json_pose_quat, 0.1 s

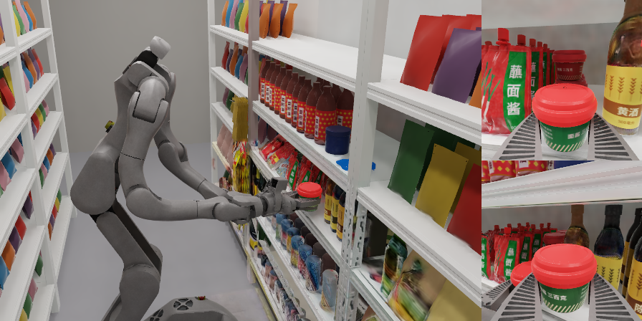R 571 -73 126, 83 53 -15, 54 -84 0, 83. L 606 51 45, 95 26 -16, 26 -97 0, 82. Base. Camera 153 -1653 864, 9 93 -34, 100 -10 0
{"right": {"position": [0.571, -0.073, 0.126], "rotation": [0.182, -0.728, -0.216, -0.624], "gripper": 0.083}, "left": {"position": [0.606, 0.051, 0.045], "rotation": [0.086, -0.754, -0.100, -0.643], "gripper": 0.082}, "base": [0.000, 0.000, 0.000]}

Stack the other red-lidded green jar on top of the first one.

{"right": {"position": [0.571, -0.074, 0.126], "gripper": 0.060}, "left": {"position": [0.613, 0.053, 0.045], "gripper": 0.060}}
